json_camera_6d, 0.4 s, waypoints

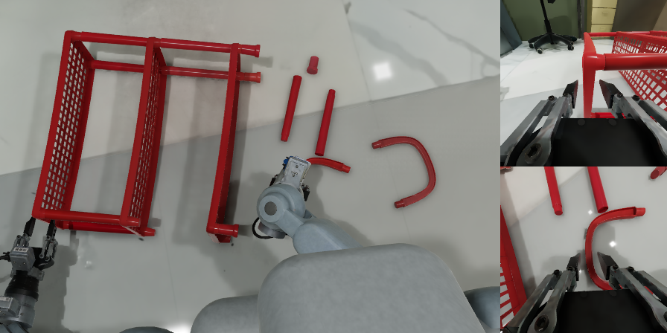R 107 38 1435, 15 -14 98, 92 37 -9, 34. L -468 113 1308, 9 -87 48, 100 9 -3, 40. Camera 1432, 0 -25 -97
{"right": {"position": [0.107, 0.038, 1.435], "rotation": [0.352, -0.918, -0.185, 0.923, 0.373, -0.092], "gripper": 0.034}, "left": {"position": [-0.468, 0.113, 1.308], "rotation": [0.015, -0.477, -0.879, 0.996, 0.085, -0.029], "gripper": 0.040}}

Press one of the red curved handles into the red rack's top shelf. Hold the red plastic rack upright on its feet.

{"right": {"position": [0.110, 0.035, 1.450], "rotation": [0.345, -0.920, -0.188, 0.925, 0.367, -0.097], "gripper": 0.034}, "left": {"position": [-0.467, 0.095, 1.316], "rotation": [0.012, -0.475, -0.880, 0.996, 0.082, -0.031], "gripper": 0.040}}
